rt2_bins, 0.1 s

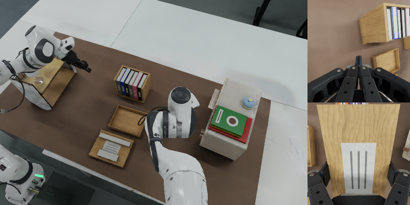R 486 -262 195, 20 4 -98, 11 -99 -2, 80. L 591 290 201, 21 -50 -84, -14 -87 48, 1. Camera 5 -341 1189, 46 19 -87, 38 -93 0

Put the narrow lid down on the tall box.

0 138 129 123 130 134 128 138 128 128 128 128 128 128 251
